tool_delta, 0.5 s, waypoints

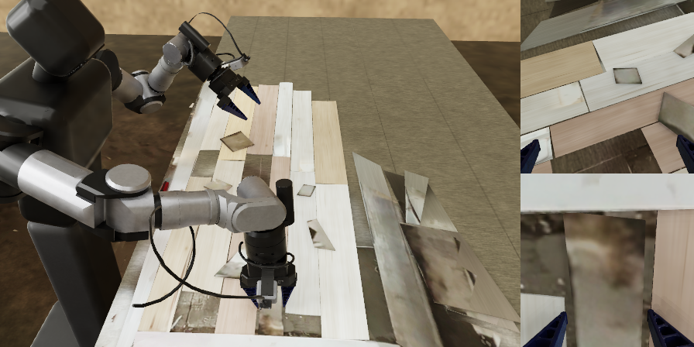R 18 852 647, 8 98 -18, -100 9 4, 60. L -30 637 1205, 75 60 -29, -37 2 -93, 103. Camera 875, 0 59 81, 100 1 0

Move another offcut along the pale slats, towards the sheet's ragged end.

R470518441494495518523
